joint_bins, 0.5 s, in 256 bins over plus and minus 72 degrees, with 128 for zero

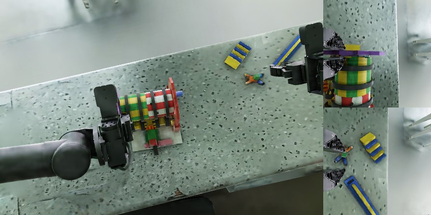R joints -39 -79 31 -98 -99 62 -18, 499 -449 153, 52 7 -85, 10 -100 -2, 28. L joints -91 44 -103 -133 137 -7 82, 415 69 158, 51 0 -86, 2 -100 2, 12. Camera 148 -13 1018, 31 -5 -95, -17 -99 0

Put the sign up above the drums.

125 144 128 145 104 118 80 65 128 128 128 128 128 128 128 29
